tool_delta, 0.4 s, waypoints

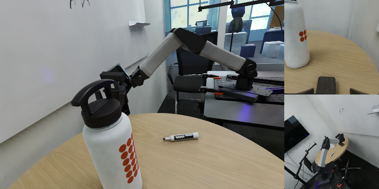R -163 289 412, -35 20 -92, -94 -6 34, 73. Camera 354, -5 42 90, 99 12 0

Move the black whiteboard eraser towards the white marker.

R449484500501497508500
